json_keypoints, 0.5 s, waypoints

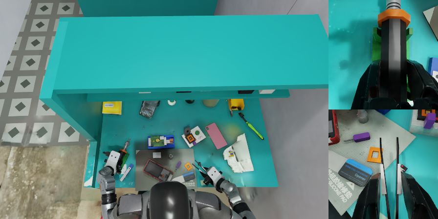R 147 -188 69, 57 54 -62, 69 -72 1, 22. L 212 244 40, 54 -24 -80, -41 -91 -1, 28. Camera 9 27 1188, 39 -2 -92, -3 -100 1
{"right": {"points": [78.4, -252.2, 144.0, 132.1, -172.7, 68.8, 161.4, -203.2, 69.4]}, "left": {"points": [147.1, 272.7, 136.7, 202.4, 221.9, 40.1, 222.2, 265.4, 40.4]}}

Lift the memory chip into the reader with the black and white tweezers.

{"right": {"points": [150.6, -277.6, 167.4, 150.7, -188.4, 84.5, 190.7, -196.5, 86.0]}, "left": {"points": [147.2, 272.7, 135.8, 198.6, 212.8, 39.3, 226.9, 274.2, 39.9]}}
